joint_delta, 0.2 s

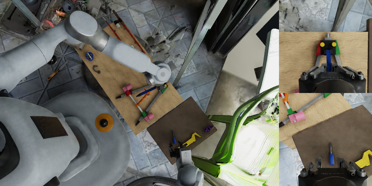R joints -19 27 -58 80 38 -13 -31, 430 -295 210, 20 42 -88, 89 -46 -2, 39. L joints -8 -80 77 -61 -153 28 -58, 527 -2 241, 6 0 -100, 1 -100 0, 12. Camera 279 -181 1424, 13 17 -98, 81 -58 0

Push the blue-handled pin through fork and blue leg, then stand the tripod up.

R498504510492477491485501 L500500500500500500500488
